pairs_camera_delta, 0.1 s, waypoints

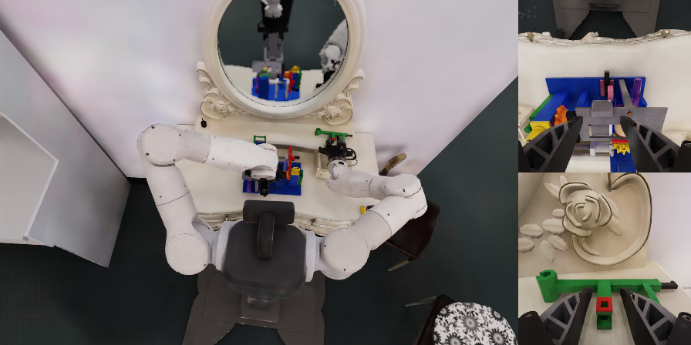R 333 -152 1370, 6 -74 67, 99 11 3, 34. L 30 23 1175, 3 23 97, -100 -6 5, 43. Camera 1242, 1 -47 -88

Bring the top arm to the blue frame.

R: position x=+0 y=-3 z=+4 rotation rx=-0.2 ry=+0.0 rz=-0.2 grip=-1 | L: position x=-1 y=+0 z=+0 rotation rx=+0.1 ry=-0.1 rz=-0.2 grip=+1
